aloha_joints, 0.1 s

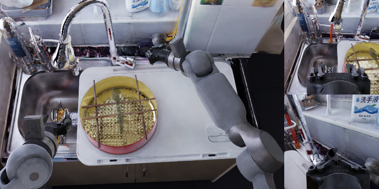R joints 0 83 -25 34 42 -25 -27, 829 37 57, 61 63 -49, 69 -72 -8, 0. L joints 135 4 -107 -130 -136 34 -61, 494 303 200, 72 1 -70, 1 -100 0, 59. Camera 95 64 1095, 46 -2 -89, -5 -100 0
[2.351, 0.076, -1.862, -2.269, -2.376, 0.593, -1.072, 0.58, -0.003, 1.442, -0.442, 0.599, 0.729, -0.438, -0.479, 0.00]

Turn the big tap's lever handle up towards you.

[2.351, 0.076, -1.862, -2.269, -2.376, 0.593, -1.072, 0.59, 0.028, 1.425, -0.479, 0.635, 0.816, -0.513, -0.483, 0.00]
